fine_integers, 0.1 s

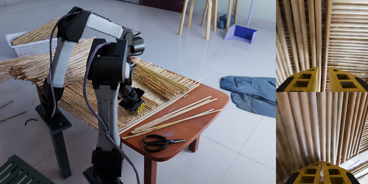R 303 8 28, 51 3 -86, 86 9 51, 0. L 369 212 44, -4 -1 -100, 99 15 -4, 13. Camera -242 -688 671, 52 67 -53, 79 -61 0
30278,757,2843,18260,20178,5327,0,36910,21204,4386,-20343,-23614,441,1321

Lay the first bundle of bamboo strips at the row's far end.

29385,970,1768,18367,20657,5005,0,37656,24139,8803,-20601,-23505,475,1216
